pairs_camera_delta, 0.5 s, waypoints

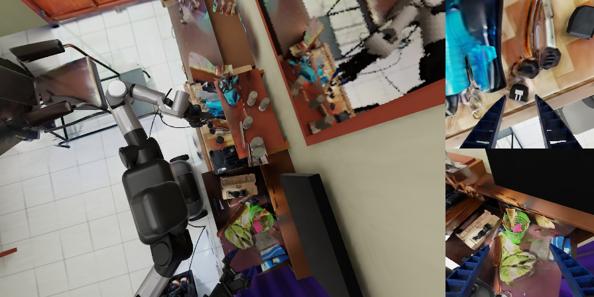R 106 534 965, 59 -47 65, 68 72 -9, 102. L -128 -166 1198, 28 13 95, -10 99 -11, 49. Camera 1360, -1 -12 -99

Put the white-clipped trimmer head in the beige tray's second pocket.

L: position x=+5 y=+1 z=+21 rotation rx=-0.4 ry=+0.5 rz=-0.1 grip=-1
